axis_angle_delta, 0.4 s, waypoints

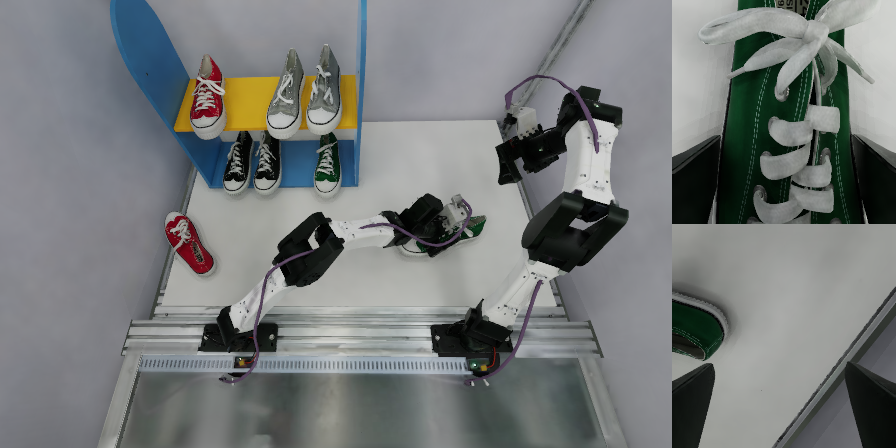R 398 -434 188, 39 23 -89, 50 -87 -1, 85. L 290 -262 27, 24 -79 -56, -96 -29 -1, 83. Camera -110 24 859, 47 3 -88, 0 -100 -3

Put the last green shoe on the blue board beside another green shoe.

right position: 0.0 0.0 0.0; rotation: 0.13 -0.17 0.98 0.1; gripper: 8.6
left position: 0.9 4.3 6.1; rotation: 0.06 0.10 0.99 12.9; gripper: 4.2
